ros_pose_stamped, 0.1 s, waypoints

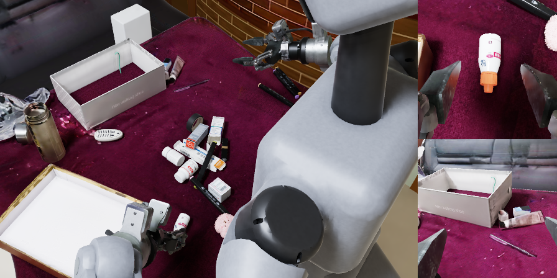R 417 -320 205, 92 28 -26, 29 -96 1, 88. L 257 155 73, 21 -69 -69, -96 -29 0, 54. Camera -109 495 899, 41 -53 -74, -79 -61 0
right_pose: {position: {x: 0.4174, y: -0.3200, z: 0.2050}, orientation: {x: -0.785, y: -0.121, z: -0.602, w: 0.087}}
right_gripper: {position: 0.0882}
left_pose: {position: {x: 0.2574, y: 0.1555, z: 0.0733}, orientation: {x: 0.741, y: -0.547, z: 0.314, w: 0.232}}
left_gripper: {position: 0.0540}

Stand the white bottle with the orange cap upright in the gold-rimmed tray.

left_pose: {position: {x: 0.2603, y: 0.1440, z: 0.0628}, orientation: {x: 0.741, y: -0.547, z: 0.314, w: 0.232}}
left_gripper: {position: 0.0532}
